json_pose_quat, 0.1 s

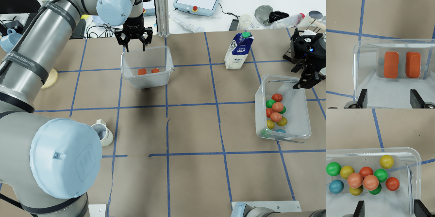R 538 -484 217, 0 0 -100, 98 -21 0, 71. L 709 115 231, -2 12 -99, 13 -98 -12, 63. Camera 176 -21 795, 41 4 -91, -2 -100 -5
{"right": {"position": [0.538, -0.484, 0.217], "rotation": [0.001, 0.778, 0.628, 0.001], "gripper": 0.071}, "left": {"position": [0.709, 0.115, 0.231], "rotation": [0.062, -0.996, -0.064, 0.007], "gripper": 0.063}}

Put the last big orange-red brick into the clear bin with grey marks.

{"done": true}
